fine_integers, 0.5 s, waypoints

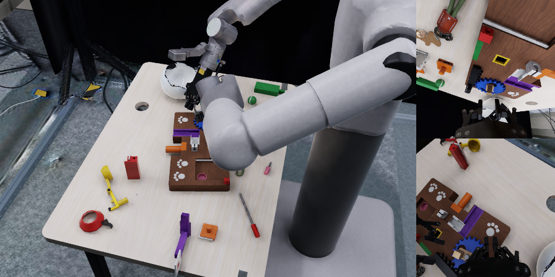R 469 -120 75, 29 58 -76, 75 -63 -20, 8. L 386 -57 102, 15 -55 -82, 83 52 -20, 24. Camera 167 853 984, 17 -67 -72, -97 -24 0
46866,-11965,7502,-23878,-10032,-7152,830,38642,-5704,10171,12184,23724,-6111,2449

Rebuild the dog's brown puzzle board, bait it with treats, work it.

37009,-12904,10087,-26712,-7494,-6192,2316,38193,-3223,10834,9115,24576,-9692,2414
